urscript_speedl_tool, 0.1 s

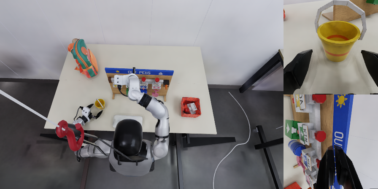R -58 741 497, -15 71 69, 1 -70 71, 0. L -311 1033 419, 56 27 78, 81 0 -58, 80. Camera 1069, 1 89 46, 100 -1 0

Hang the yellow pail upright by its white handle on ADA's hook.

speedl(in_tool([0.000, 0.000, 0.000, 0.00, 0.00, 0.00]), a=5) # right
rq_move(255) # right
speedl(in_tool([-0.007, 0.006, 0.064, -0.06, 0.03, -0.02]), a=5) # left
rq_move(0) # left
